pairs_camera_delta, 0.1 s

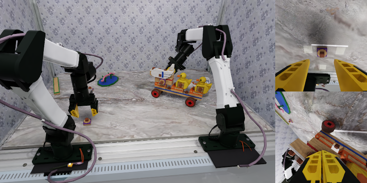R 162 -92 928, -61 77 16, 79 61 6, 0. L -228 99 741, 0 87 50, 99 -6 11, 59. Camera 510, 0 -87 -50

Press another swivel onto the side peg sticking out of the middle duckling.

R: position x=+0 y=+0 z=+0 rotation rx=+0.1 ry=+0.0 rz=+0.0 | L: position x=+1 y=+11 z=+8 rotation rx=+0.1 ry=+0.2 rz=+0.2
